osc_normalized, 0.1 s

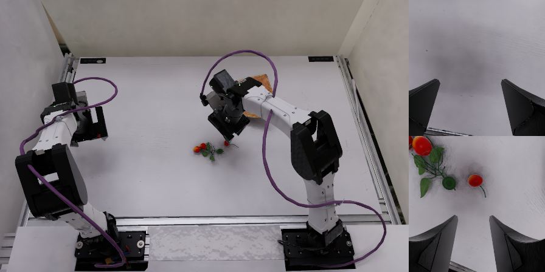R 337 -63 86, 15 16 -98, 70 -71 0, 44. L 321 407 92, 40 13 -91, 27 -96 -2, 87. Camera -183 24 963, 51 0 -86, 0 -100 -1

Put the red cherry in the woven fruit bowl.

[-0.001, 0.012, -0.015, -0.004, 0.005, 0.022, 0.00, 0.000, 0.000, 0.000, 0.000, 0.000, 0.000, -0.99]
